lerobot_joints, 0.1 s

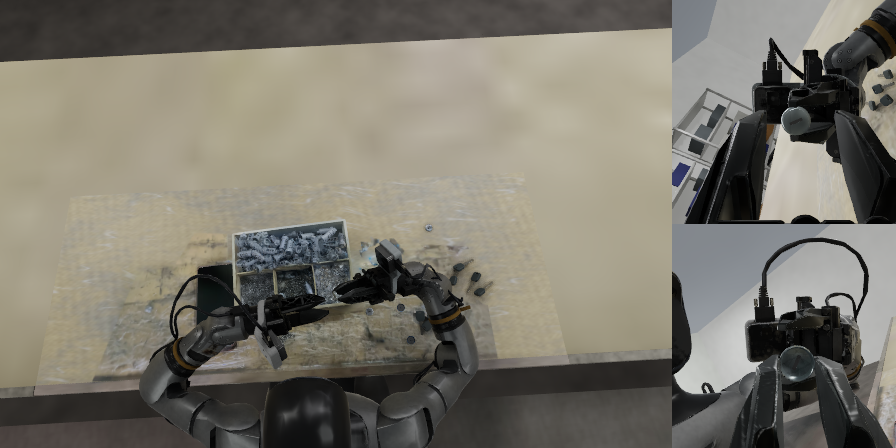R joints -40 -48 12 -1 98 44 69, 221 -50 210, -24 86 45, 75 46 -47, 16. L joints -42 65 -15 -39 -33 -7 -33, 201 -13 219, 12 -99 8, -45 -12 -88, 32. Camera 76 -38 951, 35 -1 -94, -7 -100 -1
{"right_j1.pos": -39.5, "right_j2.pos": -48.2, "right_j3.pos": 12.4, "right_j4.pos": -0.8, "right_j5.pos": 97.9, "right_j6.pos": 44.3, "right_j7.pos": 69.1, "right_grip.pos": 20, "left_j1.pos": -41.6, "left_j2.pos": 65.4, "left_j3.pos": -15.5, "left_j4.pos": -39.1, "left_j5.pos": -32.9, "left_j6.pos": -6.8, "left_j7.pos": -32.7, "left_grip.pos": 39}

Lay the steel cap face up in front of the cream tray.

{"right_j1.pos": -39.6, "right_j2.pos": -48.1, "right_j3.pos": 12.3, "right_j4.pos": -1.1, "right_j5.pos": 97.9, "right_j6.pos": 44.2, "right_j7.pos": 69.4, "right_grip.pos": 3, "left_j1.pos": -41.8, "left_j2.pos": 65.3, "left_j3.pos": -15.5, "left_j4.pos": -39.1, "left_j5.pos": -32.8, "left_j6.pos": -6.8, "left_j7.pos": -32.7, "left_grip.pos": 38}
